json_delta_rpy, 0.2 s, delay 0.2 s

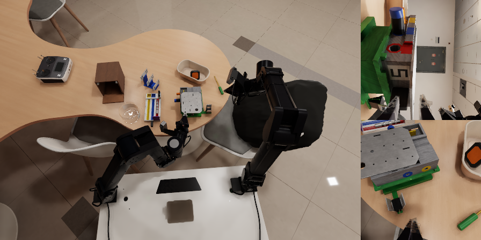R 394 -252 170, 32 70 -64, 91 -42 0, 0. L 312 -54 96, 95 -30 0, 0 0 100, 20. Camera -139 -7 927, 47 -2 -88, -7 -100 -1

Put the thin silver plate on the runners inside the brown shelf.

{"left": {"position": {"x": 6.4, "y": -2.9, "z": 0.2}, "grip": 0.21}}
